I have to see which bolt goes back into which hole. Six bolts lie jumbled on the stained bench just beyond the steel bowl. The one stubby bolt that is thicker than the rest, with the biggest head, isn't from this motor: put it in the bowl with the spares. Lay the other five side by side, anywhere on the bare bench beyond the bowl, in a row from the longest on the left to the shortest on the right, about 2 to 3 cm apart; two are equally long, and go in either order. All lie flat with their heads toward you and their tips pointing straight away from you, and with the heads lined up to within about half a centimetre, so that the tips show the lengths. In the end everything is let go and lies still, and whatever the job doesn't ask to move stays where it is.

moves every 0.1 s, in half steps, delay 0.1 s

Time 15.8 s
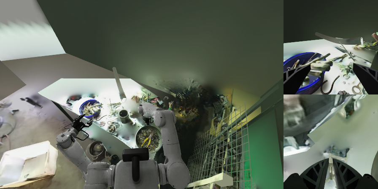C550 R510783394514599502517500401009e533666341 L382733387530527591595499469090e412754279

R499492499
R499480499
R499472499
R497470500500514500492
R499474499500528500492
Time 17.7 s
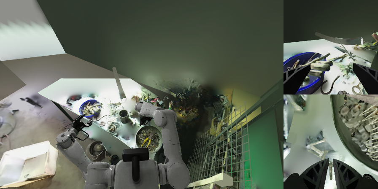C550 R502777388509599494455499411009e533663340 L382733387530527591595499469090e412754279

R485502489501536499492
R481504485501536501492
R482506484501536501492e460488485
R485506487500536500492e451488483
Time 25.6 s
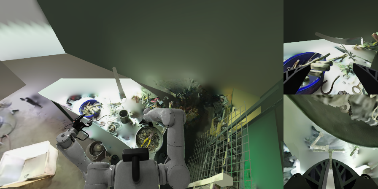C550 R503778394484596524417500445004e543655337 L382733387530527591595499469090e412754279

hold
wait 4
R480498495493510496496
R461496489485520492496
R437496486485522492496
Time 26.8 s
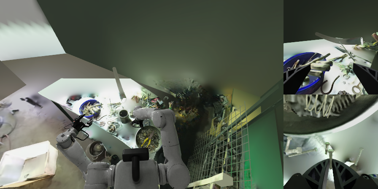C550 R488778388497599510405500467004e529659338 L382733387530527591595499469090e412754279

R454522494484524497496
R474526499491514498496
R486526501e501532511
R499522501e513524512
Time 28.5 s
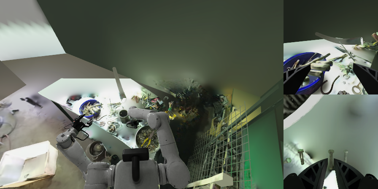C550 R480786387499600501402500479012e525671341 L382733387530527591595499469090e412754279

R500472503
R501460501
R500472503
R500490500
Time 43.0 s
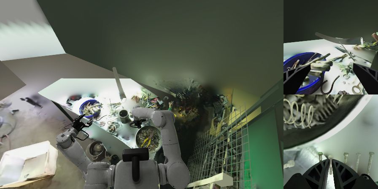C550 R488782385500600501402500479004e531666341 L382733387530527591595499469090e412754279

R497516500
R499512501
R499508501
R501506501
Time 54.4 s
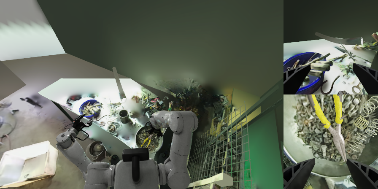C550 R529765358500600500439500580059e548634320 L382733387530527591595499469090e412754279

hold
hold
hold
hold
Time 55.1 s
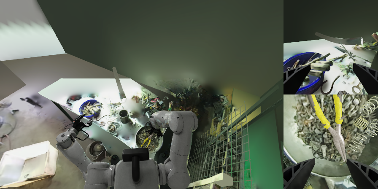C550 R528765358500600500439500580059e548634320 L382733387530527591595499469090e412754279

done
